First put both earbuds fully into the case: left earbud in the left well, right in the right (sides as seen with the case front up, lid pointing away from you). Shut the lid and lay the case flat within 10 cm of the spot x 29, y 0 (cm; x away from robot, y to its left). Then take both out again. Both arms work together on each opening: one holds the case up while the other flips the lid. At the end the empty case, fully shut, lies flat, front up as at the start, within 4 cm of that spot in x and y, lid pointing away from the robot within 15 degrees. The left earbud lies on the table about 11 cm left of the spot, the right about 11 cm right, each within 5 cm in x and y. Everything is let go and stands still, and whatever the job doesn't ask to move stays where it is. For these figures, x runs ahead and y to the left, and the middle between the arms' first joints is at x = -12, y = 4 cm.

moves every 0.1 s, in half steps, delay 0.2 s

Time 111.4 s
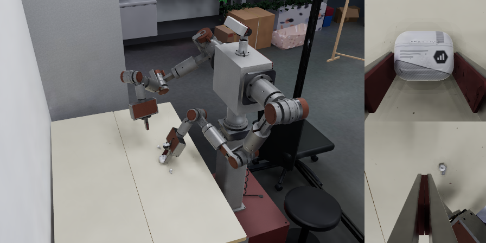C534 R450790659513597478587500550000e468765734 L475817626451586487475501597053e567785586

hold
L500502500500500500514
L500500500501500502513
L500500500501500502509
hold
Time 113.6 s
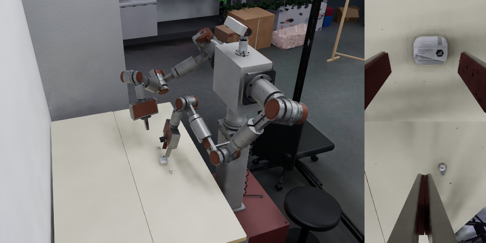C534 R450790659513597478587500550000e468765734 L477803624474596492475501597066e542772577

hold
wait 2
R500500500500500500540
R500500500500500500540
R500500500500500500534
R500500500500500500512
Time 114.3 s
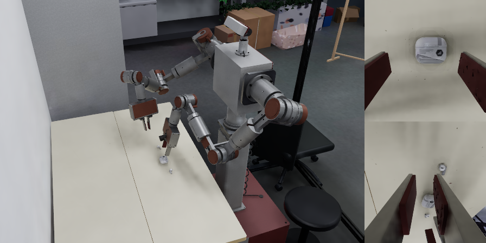C534 R450790659513597478587500550027e468765734 L476801623475597493475501597066e540770576

hold
hold
hold
hold
hold
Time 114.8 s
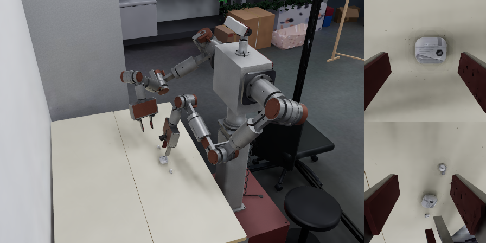C534 R450790659513597478587500550050e468765734 L476801623475597493475501597066e540770576

hold
hold
hold
hold
hold
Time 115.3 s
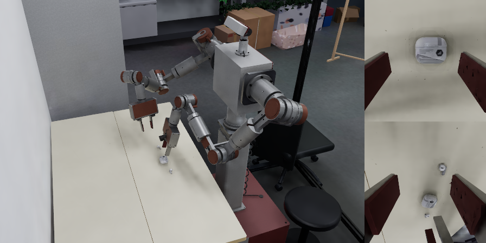C534 R450790659513597478587500550050e468765734 L476801623475597493475501597066e540770576

hold
hold
hold
hold
hold
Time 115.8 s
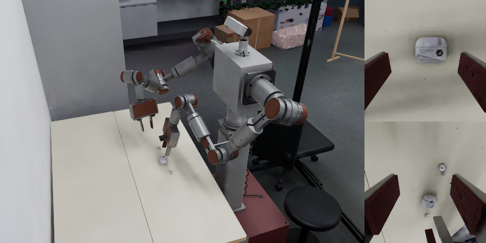C534 R450790659513597478587500550050e468765734 L476801623475597493475501597066e540770576

done
